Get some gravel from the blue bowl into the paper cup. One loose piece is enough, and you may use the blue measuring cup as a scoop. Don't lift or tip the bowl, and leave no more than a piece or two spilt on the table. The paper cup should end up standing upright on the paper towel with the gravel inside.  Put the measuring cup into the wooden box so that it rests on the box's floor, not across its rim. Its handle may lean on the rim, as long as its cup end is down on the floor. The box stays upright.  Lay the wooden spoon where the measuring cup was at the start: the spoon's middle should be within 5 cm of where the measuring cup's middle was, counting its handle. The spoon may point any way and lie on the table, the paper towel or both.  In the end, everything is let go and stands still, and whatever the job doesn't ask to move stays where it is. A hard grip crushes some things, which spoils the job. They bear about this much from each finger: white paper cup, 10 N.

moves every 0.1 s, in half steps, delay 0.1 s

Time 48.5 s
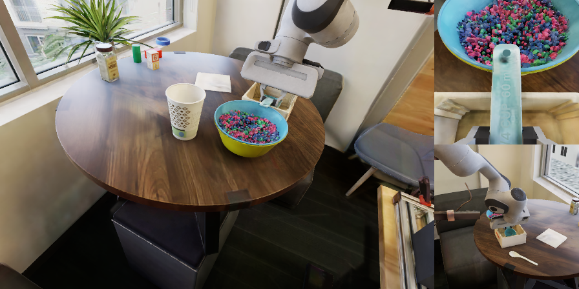C541 R545581390479588457411500545021e633459366

hold
R500498497499498499515
R500498497499498499515
R500498497499498499513
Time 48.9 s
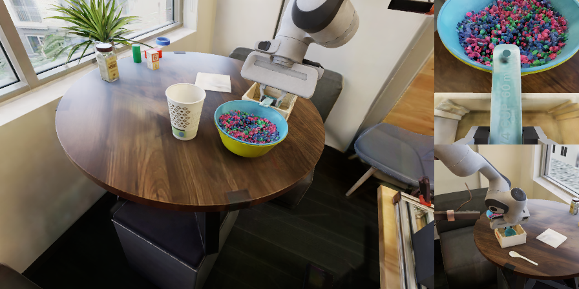C541 R545581390478588457411500545030e633459366

hold
hold
hold
hold
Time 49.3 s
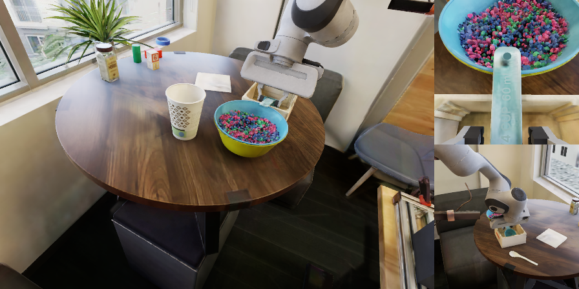C541 R544580390479587456410501545035e633459366

hold
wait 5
R496478499501502499510
R493458496501504499510
R479434488507518493507
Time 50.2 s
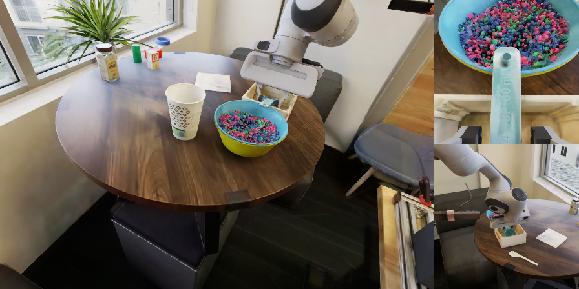C541 R544580390479587456410501545041e632458365

R467416476511532489500
R453414462517544483500
R446420450518550481500
R444436443520552480500
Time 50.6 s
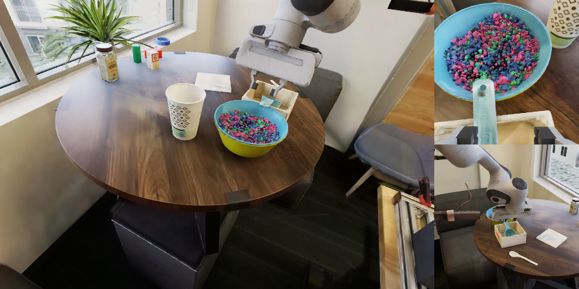C541 R537570389477590462417503556044e630454360

R447450443520554480500
R473470462515540484500
R471478466515540484500
R467480468517542483500
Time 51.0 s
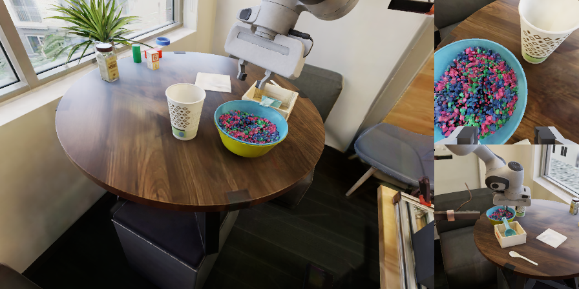C541 R526562380477594473432505573044e624448350

R479486479515534487500
R464482471517536486500
R452478469518542484500
R463482481517534488500
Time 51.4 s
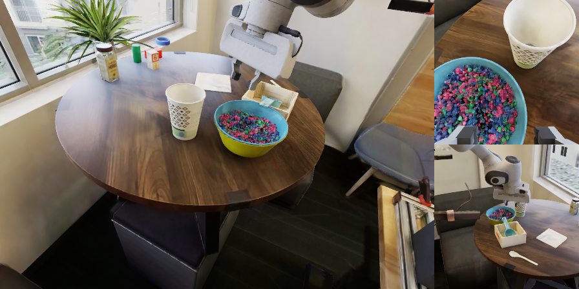C541 R520560375481596481446505584044e620447344

R452482472517536488500
R447482471517540488500
R462486482514534489500
R452486475514536489500
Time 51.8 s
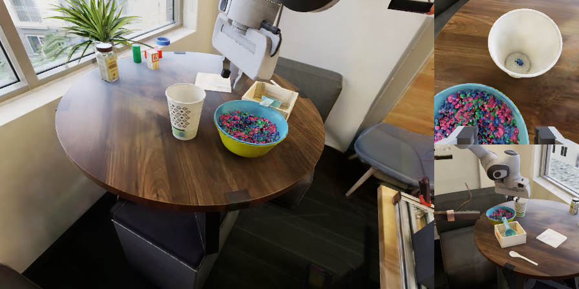C541 R512557370484598491461502592044e615447338

R444488471514540486500
R456494482513534487500
R445498477514536489500
R435500475515540487500
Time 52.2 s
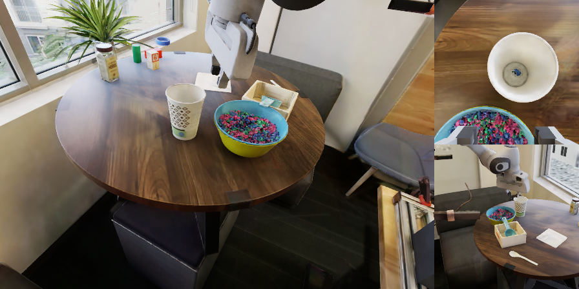C541 R505554364489599498477499597044e610448332

R449506486514534489500
R439508480515536487500
R433512477517542486500
R446512489514534489500
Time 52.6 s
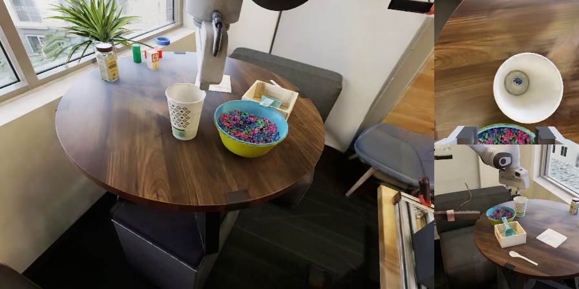C541 R498553359496600504493495600044e604452328

R452532492513526493500
R460552500510522496500
R475568509508516497500
R483570514508512497500
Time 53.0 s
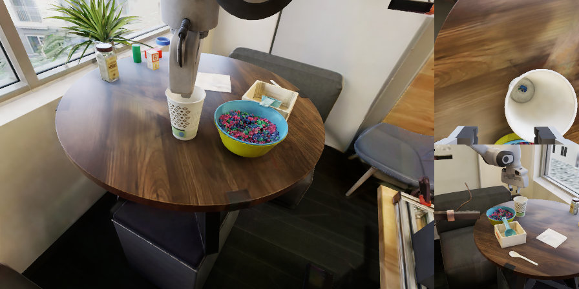C541 R491556354501600508504492600044e598457325

R489564517508510500500
R490544516507508501500
R490534513509506503500
R490526513507506504500
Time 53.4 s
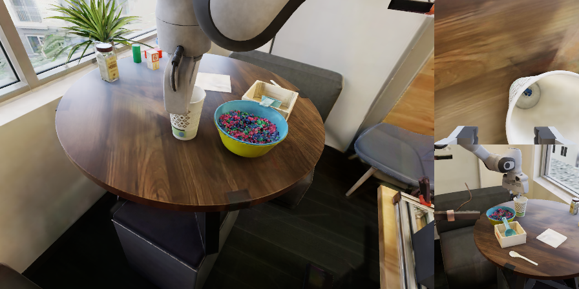C541 R491565355503600508506492600044e595462326

R492524511507506504500
R492526511507506504500
R492528511507506504500
R492528511507506504500
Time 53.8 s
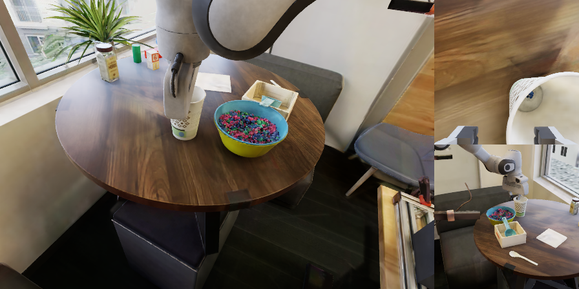C541 R490567355503600508506492600044e594464326

R493528510507506504500
R493522510509506503500
R493516510509506503500
R492510511507506504500
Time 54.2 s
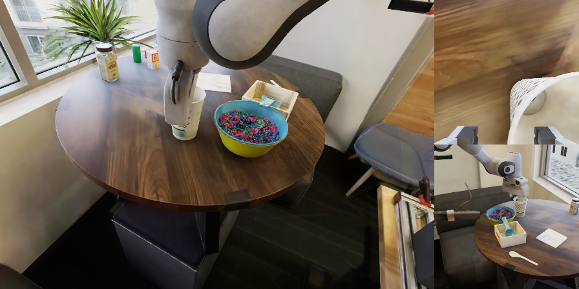C541 R491570355503600508506492599044e593465327

R492508511507506504500
R492508511506506503500
R494508509504506501500
R496508507
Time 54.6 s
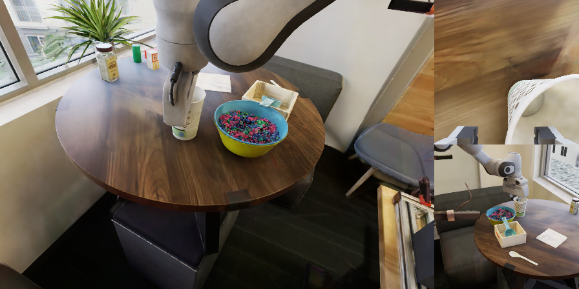C541 R490571356503599510507489599044e593466327

R496504504
hold
hold
hold
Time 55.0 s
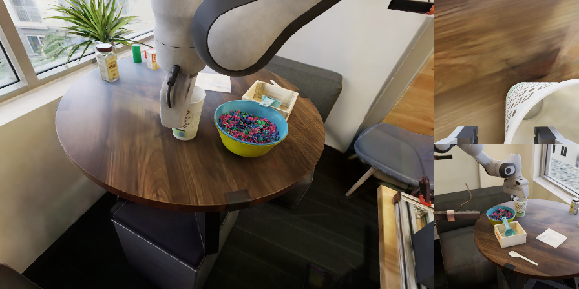C541 R489572356502599511509488599044e592467327

hold
R503498500
R504500499
R504500499
R504498499
R504498499
R503500497
R503500497
R503500497
R503500497
R503500497
R504500499
R504500499
R504500499
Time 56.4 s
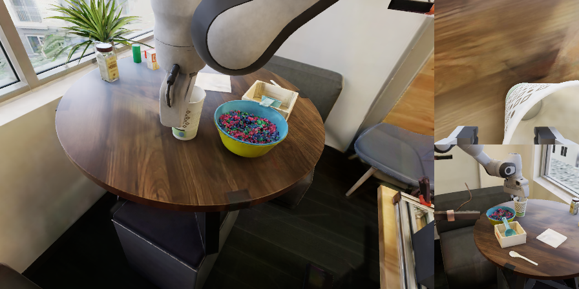C541 R489571356502599511509489599044e592467327

R504500499500498500495
R504498499500498500495
R503498500500498500495
R503498500500500500495
R501496501500500500495
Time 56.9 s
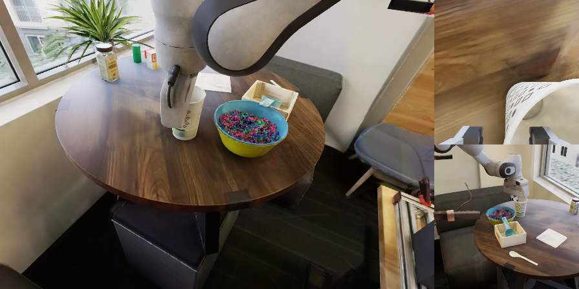C541 R489572356502599511509489599033e592467327

R501496501500500500495
R500496500500500500495
R501496499500500500495
R501496499500500500495
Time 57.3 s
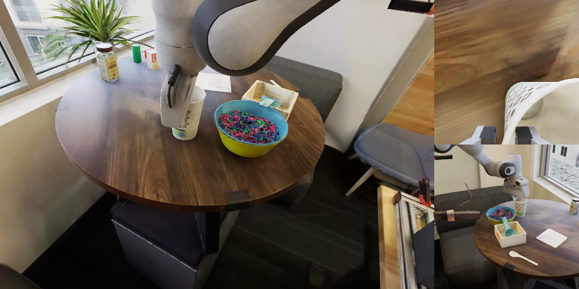C541 R489572357502599511509489599017e592467327

R501498499500500500495
R501498499500500500495
hold
hold
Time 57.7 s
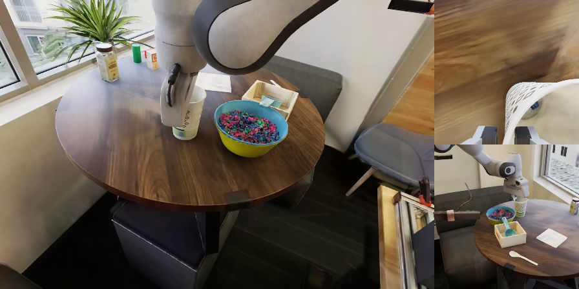C541 R489571357502599511509489599013e592466327

R500502500500500500505
hold
hold
hold
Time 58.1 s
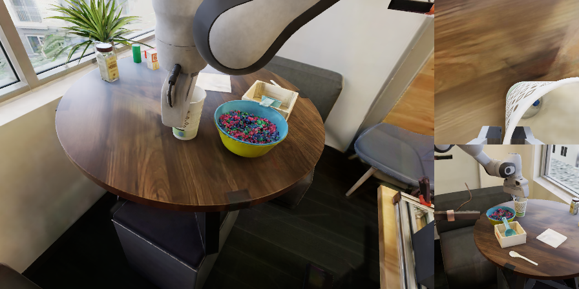C541 R490571356502599511509489599007e592466327

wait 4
R500500511517500500500
R500500525533498498500
R500498534544500498500
R500498534547502498500
R499490530534502500500
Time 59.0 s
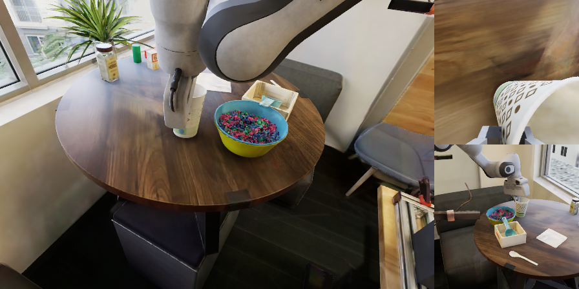C541 R490571360504597525507475597007e592466325

R499484527520502503500
R497454525511502503500
R499426527506504503500
R497432520506502503500
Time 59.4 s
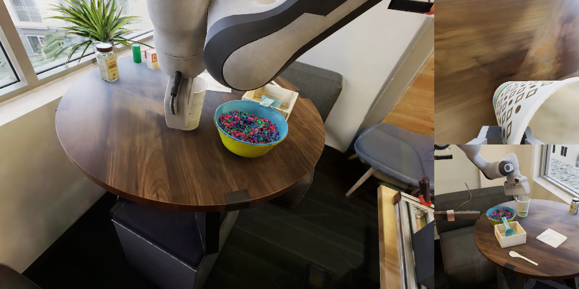C541 R490569364504594534506466594007e591466321

R500450511
R503476506
R506496503
R506504503
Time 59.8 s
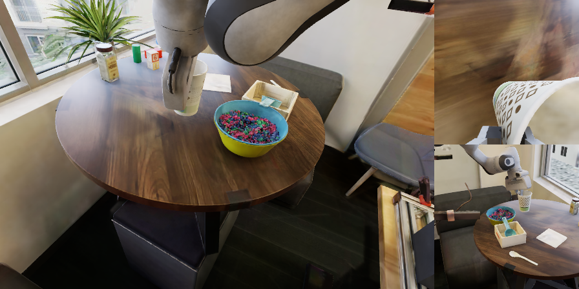C541 R490561365503594535508465593007e593462321

R503502503
hold
R497496503
R496498501
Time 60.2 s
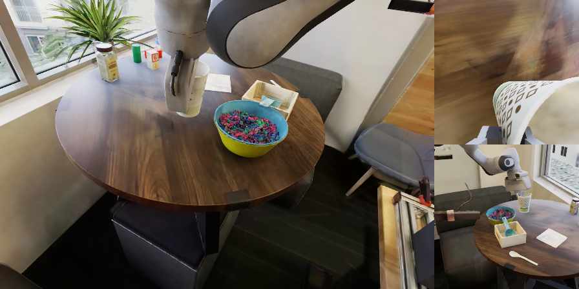C541 R491562365504593535508464593007e593462321

R497498500
R496498499
R496498499
R497498500
hold
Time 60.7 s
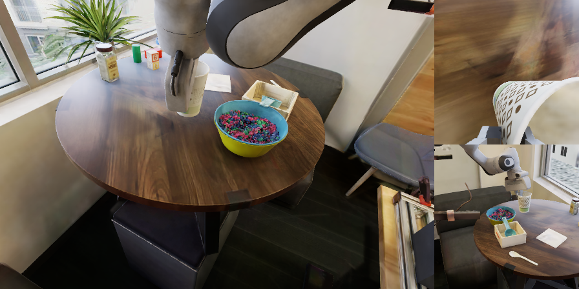C541 R491561365504593536507464593007e593462321

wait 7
R503502520
R508502541
R514502569497502500500
R517502589
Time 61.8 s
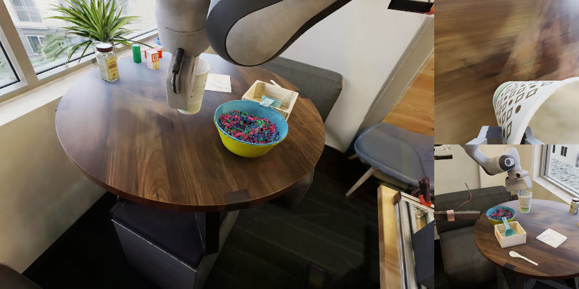C541 R491561368504593537507463593007e594462322

R515504588
R512508590493500501500
R510512588493500501500
R505514581493500504500
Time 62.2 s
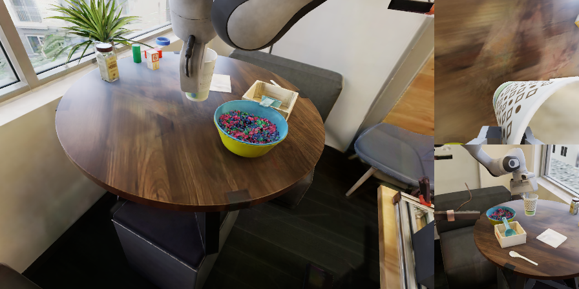C541 R495559382506593537506463593007e595462327

R505516583493502504500
R505516586492502506500
R504516582492500506500
R502518586492500506500
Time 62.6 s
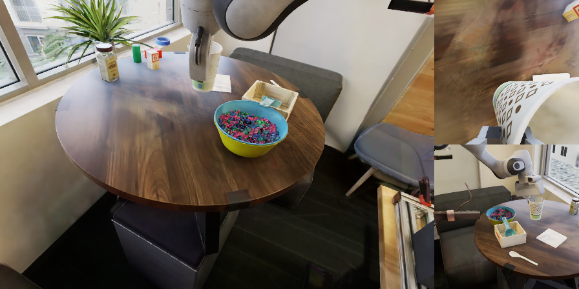C541 R499559395507593536506464593007e595464332

R504518588492500506500
R502518583493500507500
R502520586493502507500
R501522588492502506500
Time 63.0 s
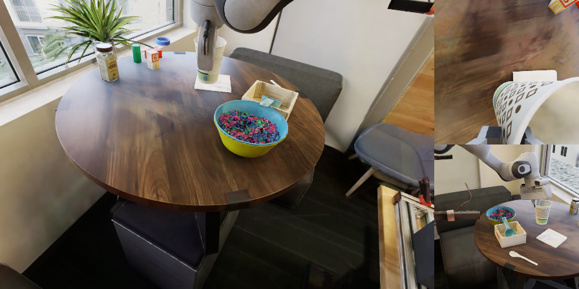C541 R502560408507593535506464593007e596468338

R500524583492502506500
R501530582493502504500
R501532574493502504500
R498534562492502506500
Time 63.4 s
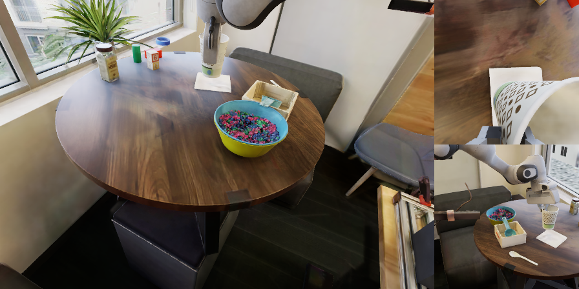C541 R504561421507594535506465593007e596473343

R495530551492500506500
R493532538492500506500
R490532527492502506500
R490532519493502507500
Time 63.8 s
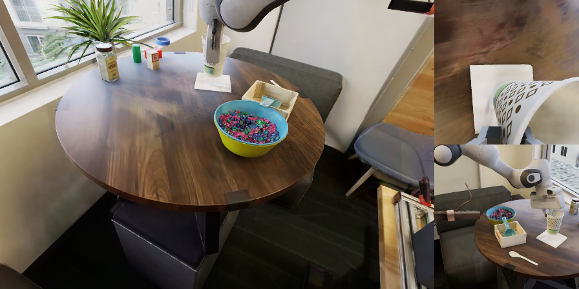C541 R506564429507594534505465594007e596478347

R490530516493502507500
R490530510493502507500
R490528507493502507500
R490530504493502507500
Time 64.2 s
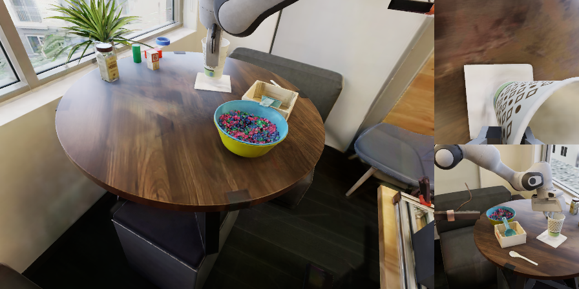C541 R506567431508594534506465594007e595481348

R490528504493502507500
R490524504493502507500
R490518504493502507500
R490514504494502509500
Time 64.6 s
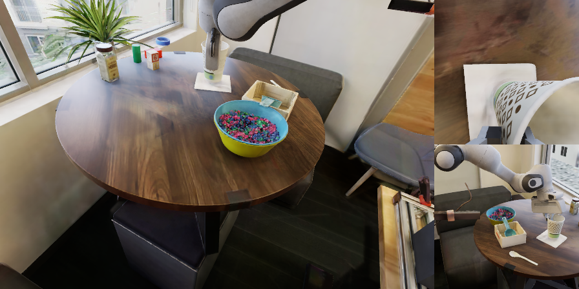C541 R506570431508594534505466594007e595483349

R490510504494502509500
R492510503494502509500
R492510503494502509500
R493510504494500509500
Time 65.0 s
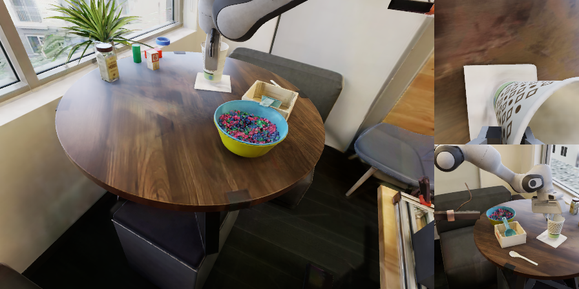C541 R505570431508594533506466594007e595484349

R494508506496500504500
R496506504
R496502501
R497500497
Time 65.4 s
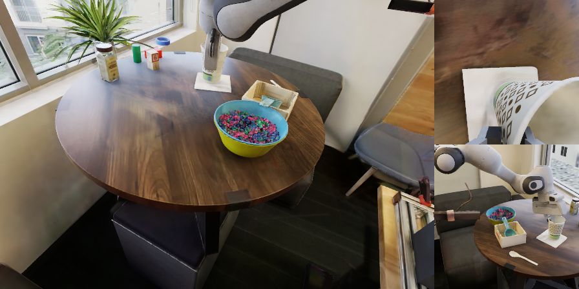C541 R505571432505595531507469595007e595485350

R499498496
R501498496
R503498497
R503498497
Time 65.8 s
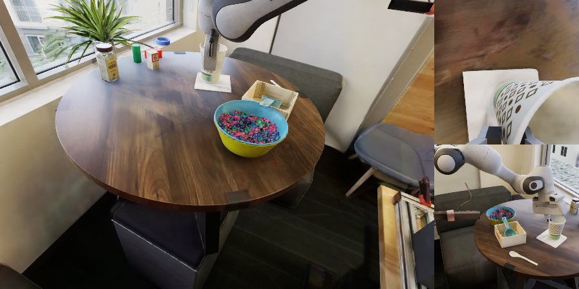C541 R504572432505595531507469595007e595486350

R503498497
R503498497
R503498497
hold
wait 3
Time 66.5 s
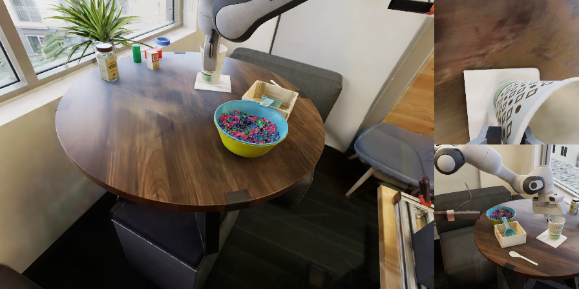C541 R504572431505595531507469595007e595486350

hold
R501496501
R501496501
R501496501501500501532
R501498501501500501532
R503500500501500501519
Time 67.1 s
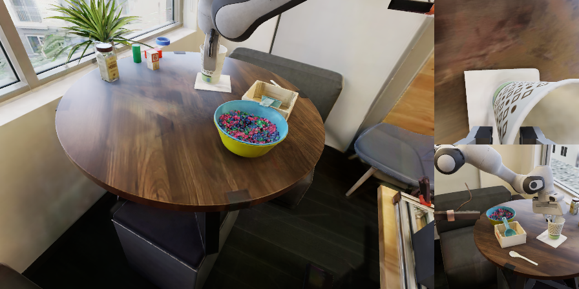C541 R504571431505595531507469595030e595485350

hold
hold
hold
hold
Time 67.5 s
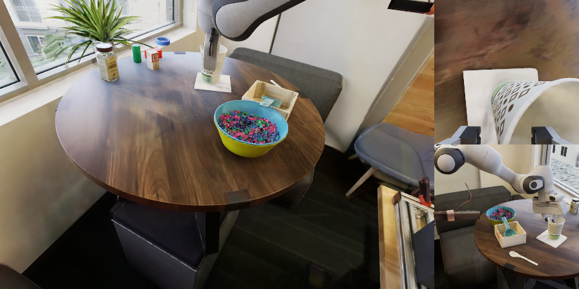C541 R504571432505595531507469595040e595485350

hold
hold
hold
hold
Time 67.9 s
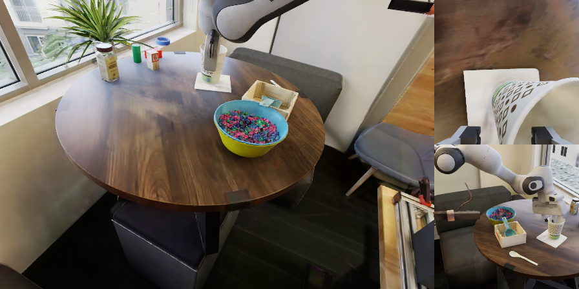C541 R504572431505595531507468595040e595485350

hold
hold
hold
hold
